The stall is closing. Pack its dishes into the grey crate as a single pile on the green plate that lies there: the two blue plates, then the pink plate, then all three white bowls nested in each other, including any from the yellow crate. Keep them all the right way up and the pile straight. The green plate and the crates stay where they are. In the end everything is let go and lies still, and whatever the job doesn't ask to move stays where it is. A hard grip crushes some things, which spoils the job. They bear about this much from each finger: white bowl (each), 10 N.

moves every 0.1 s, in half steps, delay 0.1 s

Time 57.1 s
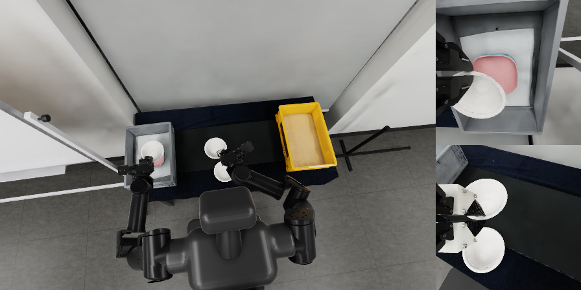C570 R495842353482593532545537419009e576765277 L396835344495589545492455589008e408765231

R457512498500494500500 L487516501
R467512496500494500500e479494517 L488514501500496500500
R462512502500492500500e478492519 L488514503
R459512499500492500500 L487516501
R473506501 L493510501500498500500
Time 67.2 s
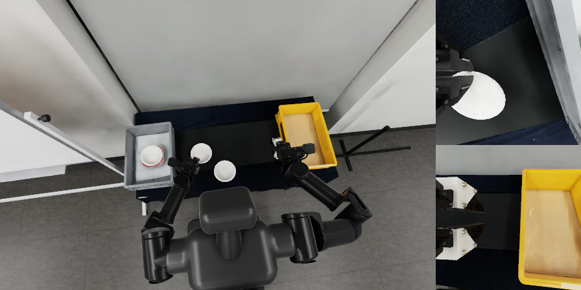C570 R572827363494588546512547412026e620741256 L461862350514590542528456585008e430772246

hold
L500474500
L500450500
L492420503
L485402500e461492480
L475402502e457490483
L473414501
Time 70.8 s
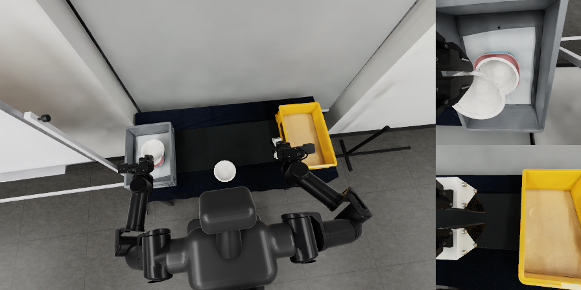C570 R572827363494588546512547412026e620741256 L397832345496590544492456589007e407764232

L482510501500496500500
L480510500500496500500
L485508500
L487508501500496500500
L487508501e509506504
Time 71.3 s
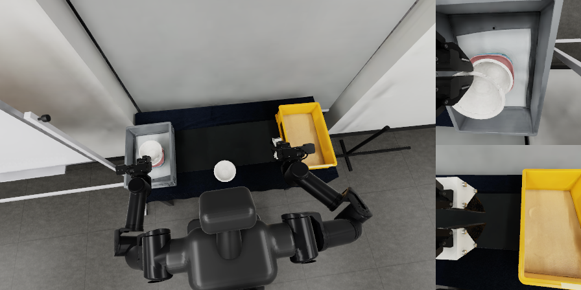C570 R572827363494588546512547412026e620741256 L393835345495590544490456589007e407764232

L486508502
L488506501500496500500
L493502501
hold
hold
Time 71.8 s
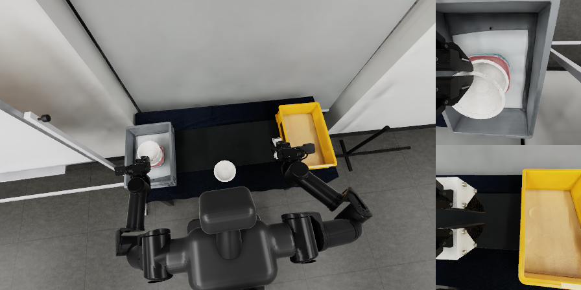C570 R572827363494588546512547412026e620741256 L391836345494590544488456589007e408765233

hold
L498520504
L497540503
L500556500500500500500
L503560499
L503548497
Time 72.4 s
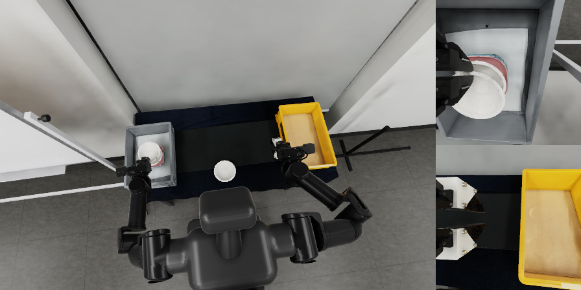C570 R572827363494588546512547412026e620741256 L390844346493589545487455588007e409765235

L503536497
L502516501500502500519
L504506500500502500519
L503502499500500500514
L503502499500500500506
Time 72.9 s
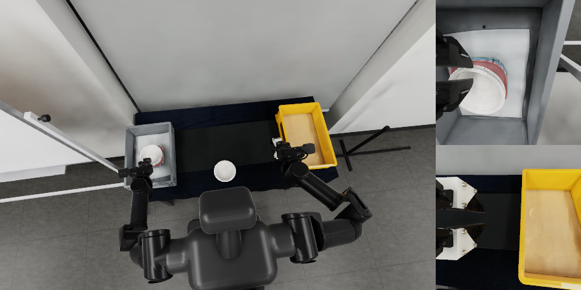C570 R572827363494588546512547412026e620741256 L390850346493589545487455588022e411766237

hold
hold
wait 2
L503474488
L504446477
L498418486
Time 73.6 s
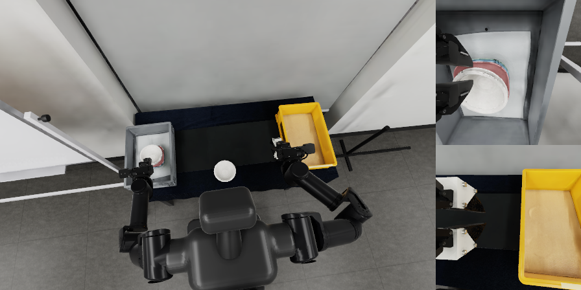C570 R572827363494588546512547412026e620741256 L391847344493590544488456589026e410766235

L496404494
L497438501
L497478503e506504496
Le510506498
hold
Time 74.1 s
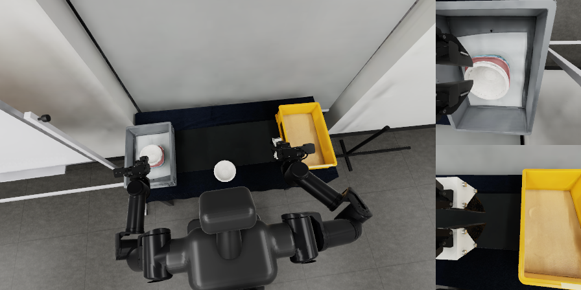C570 R572827363494588546512547412026e620741256 L392833342493589545488455588026e408765229

L495500498
L496500498
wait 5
L522498495500506500500
L546496490500512500500
L565494488500514500500
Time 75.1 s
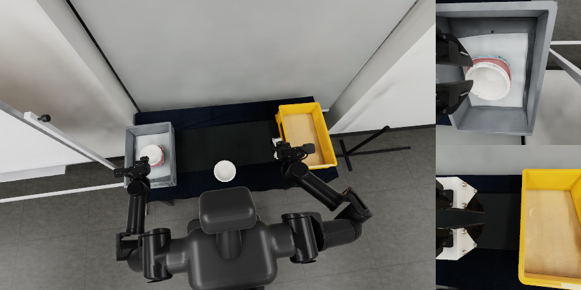C570 R572827363494588546512547412026e620741256 L393833342494589545489455589026e409765228

L573496485500516500500
L577498484501516498500
L575500485498516499500
L575502485498516499500
L576502486501516498500
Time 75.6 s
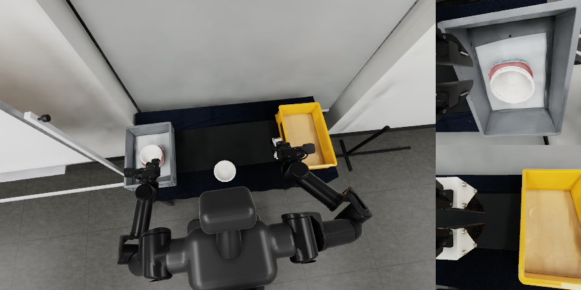C570 R572827363494588546512547412026e620741256 L410832338500590545501455590026e411767224

L575504484501516498500e523510484
L575504484500516500500e524512487
L575506485500516500500
L575506485501516498500
L575508484499516497500
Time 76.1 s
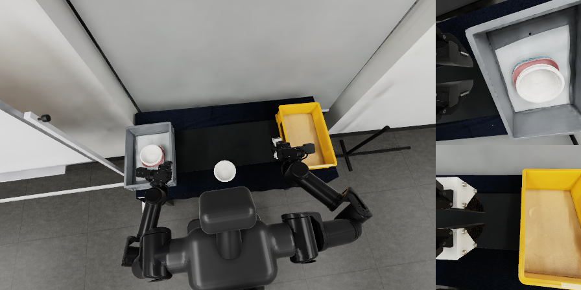C570 R572827363494588546512547412026e620741256 L427833334506589544513455588026e415769221

L575508484498516499500
L575508485500516500500
L575510484501516498500
L575512484501516498500
L575512484500516500500
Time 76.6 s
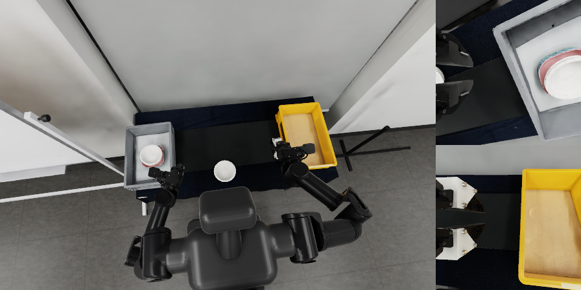C570 R572827363494588546512547412026e620741256 L444836330512590543525456586026e419770220

L575512484500516500500
L575512485499516497500
L574512487499516497500e529510500
L572512486500516500500e530510501
L571516484500516500500
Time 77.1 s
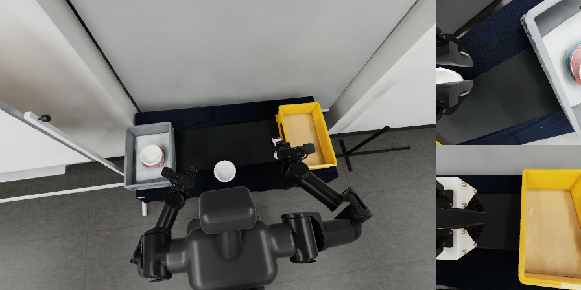C570 R572827363494588546512547412026e620741256 L462839327517590541536456582026e424772220

L571518484501516498500
L570516486501514498500
L571516484498514499500
L546510490498510499500
L538510493500510500500
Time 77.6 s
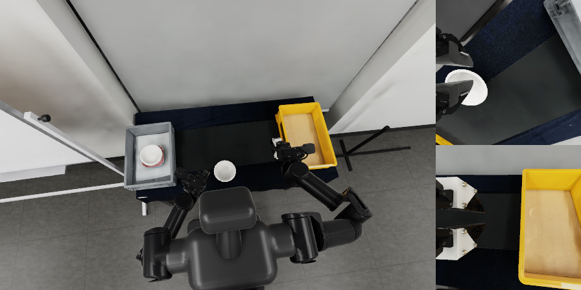C570 R572827363494588546512547412026e620741256 L478843323522590538546456577026e429774221

L538512493500510500500
L546512490501510498500
L528506495
L522504495500504500500e494500513
L524504495500506500500e492498514
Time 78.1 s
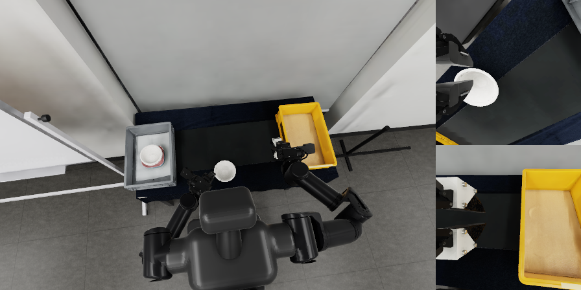C570 R572827363494588546512547412026e620741256 L486846321525590537551456574026e431774222

L524506495500506500500
L520506496
L519504497500504500500
L519504497
L519502497501504498500
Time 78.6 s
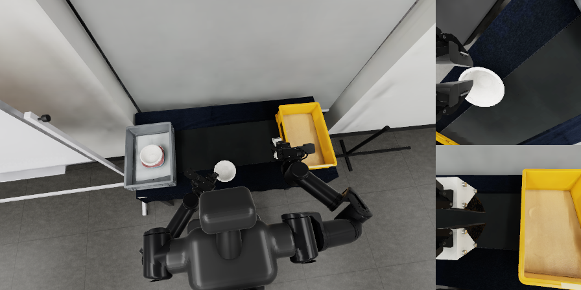C570 R572827363494588546512547412026e620741256 L490847320525590535554456572026e431774224

L517502497e491498511
L510500498e491498511
L504500500
L504500500
hold
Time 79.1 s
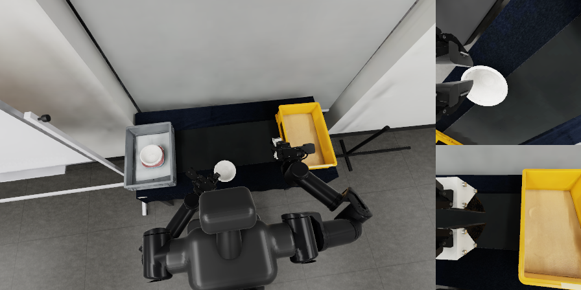C570 R572827363494588546512547412026e620741256 L492848320527590535554456571026e430774226

L504500500
L504500500
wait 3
L502520501
L501542503
L503556503
L507558510
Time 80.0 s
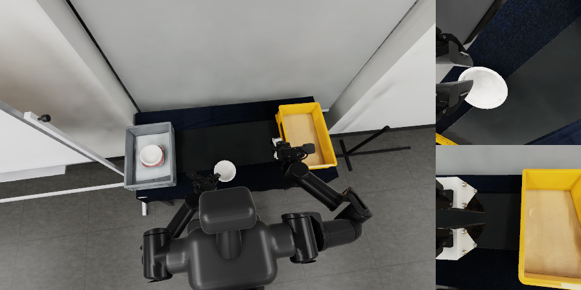C570 R572827363494588546512547412026e620741256 L493853321527589536554455571026e431774227

L508548510
L507538510
L504520506499502502481e502500521
L501506503499502502481e494498513
L499500502500500500487
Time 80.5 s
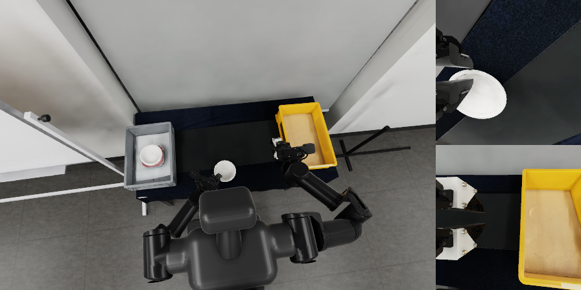C570 R572827363494588546512547412026e620741256 L495862323527590535555456571016e434775232

hold
hold
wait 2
L498476499
L498452499
L497416503
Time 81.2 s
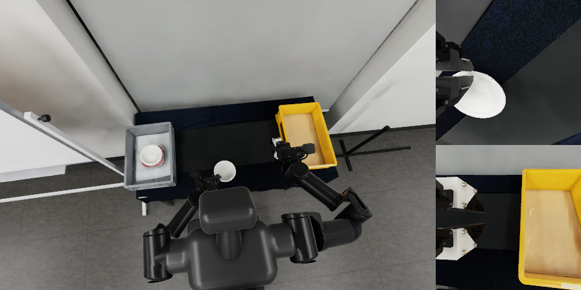C570 R572827363494588546512547412026e620741256 L494859322526590534555457572008e433775231

L489398504
L480400504
L475410502
L484448502
L498480504
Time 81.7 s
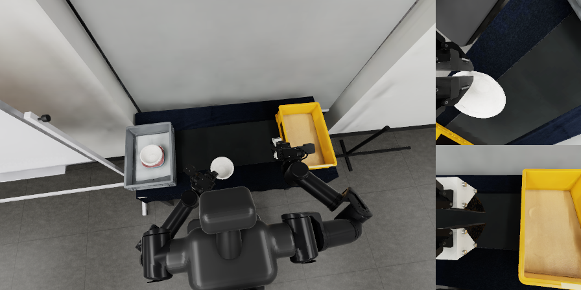C570 R572827363494588546512547412026e620741256 L489838322527590535555456571008e426773228

hold
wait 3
L480494506500496500500
L456488511500490500500
L435486517502486501500
L435486517502486501500
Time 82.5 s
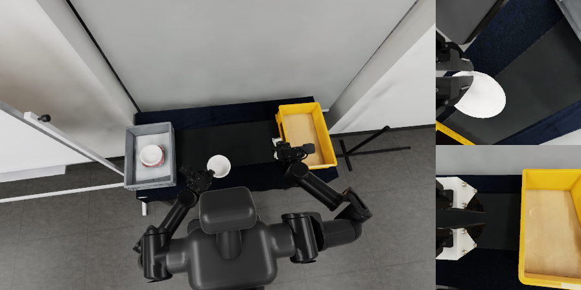C570 R572827363494588546512547412026e620741256 L484836323525590536551456574008e424772227

L434486516500484500500
L433484518501484498500
L433484518503486499500
L433484518502486501500
L434486516500484500500
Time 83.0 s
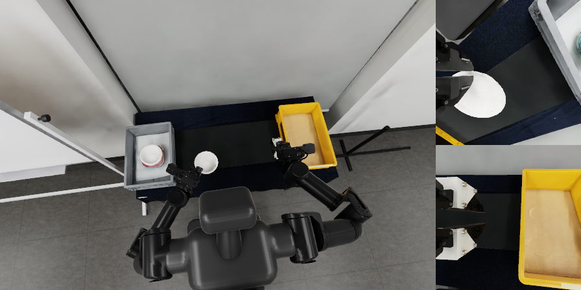C570 R572827363494588546512547412026e620741256 L467832328521589540541455579008e418770224

L433486518500484500500e492496490
L431486517500484500500
L433486518503484499500
L432488515503486499500
L432488515500486500500
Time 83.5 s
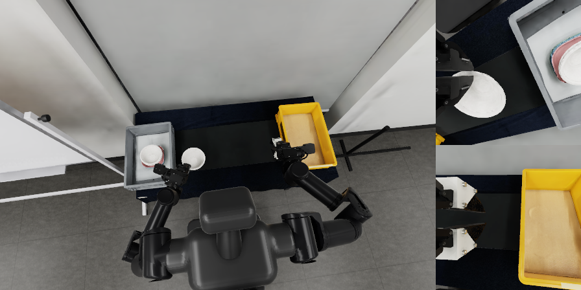C570 R572827363494588546512547412026e620741256 L451829332516589543529455584008e415769223

L430490519500484500500
L430492519500484500500
L428492518502484501500
L428492518502484501500
L429496516500484500500
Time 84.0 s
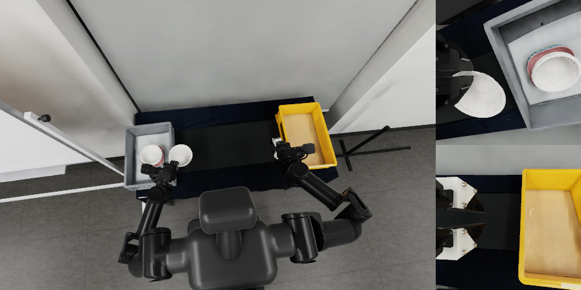C570 R572827363494588546512547412026e620741256 L434827336511589545518454587008e412767223

L428498518500484500500
L427498520502486501500e501500507
L428498518502486501500e501502507
L431502517501484498500
L430504519501484498500
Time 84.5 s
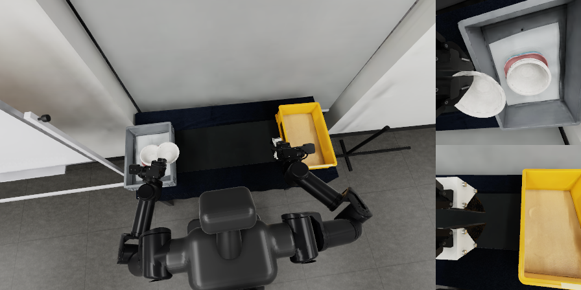C570 R572827363494588546512547412026e620741256 L417827339505589546506454589008e410766224

L428508518502484501500
L429510516502484501500
L458506510500490500500
L463508510500492500500
L462512511500492500500
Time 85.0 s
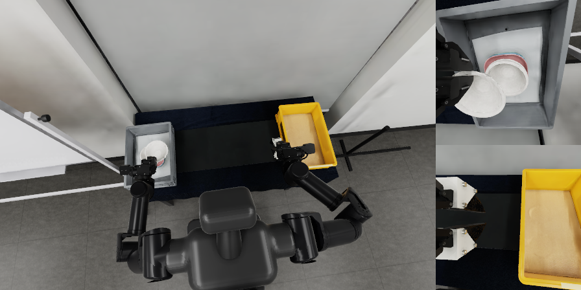C570 R572827363494588546512547412026e620741256 L403829343500588547496453588008e409766227

L458512510500490500500
L474504508500494500500
L480506506500496500500
L480508506500496500500
L479508504500494500500
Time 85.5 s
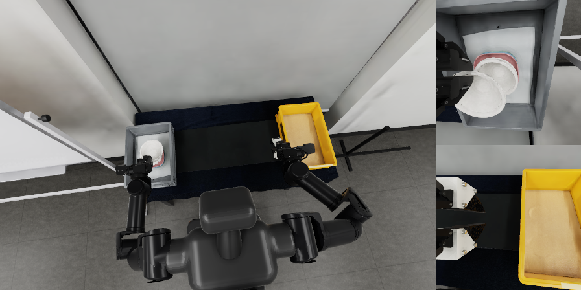C570 R572827363494588546512547412026e620741256 L396832345498589546491454588008e409765230

L482504505
L484504506
L484504506502496501500
L483504503e506504505
L488504503500496500500
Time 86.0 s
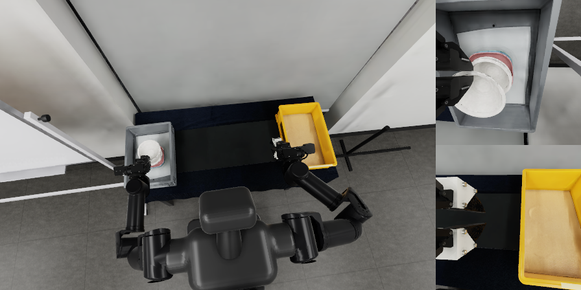C570 R572827363494588546512547412026e620741256 L392833345496588547488453588008e409765231

L492502503
L497498503
hold
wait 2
L497520501
L497542501503500499500
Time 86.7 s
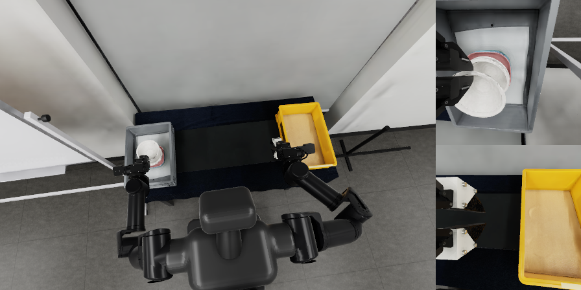C570 R572827363494588546512547412026e620741256 L391834346495588547487453587008e410766232

L502558496
L504560495
L503548497
L503536499
L503518499500500500518
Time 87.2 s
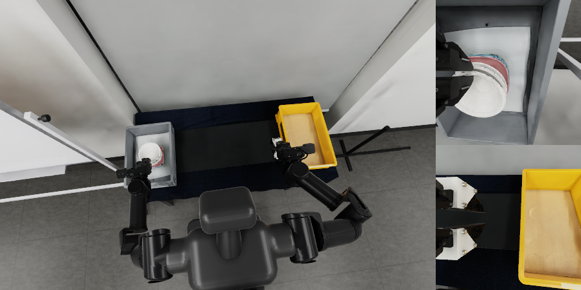C570 R572827363494588546512547412026e620741256 L390846346496588548486452587008e411767234

L503506499500500500518
L503502499500502500514
L503502499500502500506
hold
hold
